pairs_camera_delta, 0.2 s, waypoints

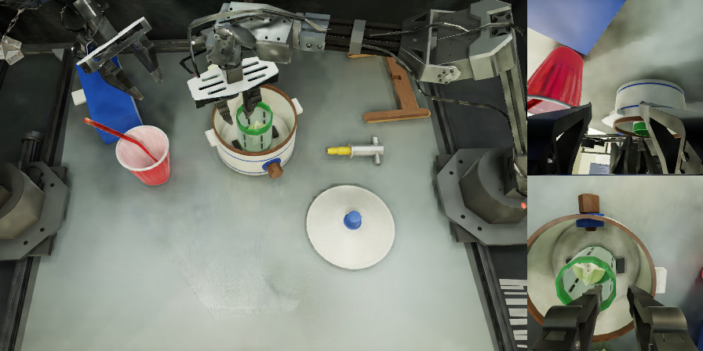R -48 -113 788, 1 44 90, -92 36 -17, 25. L -226 -173 816, 47 72 51, 55 -69 46, 47. Camera 778, 0 -44 -90

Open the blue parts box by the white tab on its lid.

R: position x=-1 y=-7 z=-2 rotation rx=+0.1 ry=-0.1 rz=+1.2 grip=-1 | L: position x=-38 y=-2 z=+9 rotation rx=-0.7 ry=-4.8 rz=-11.0 grip=+1
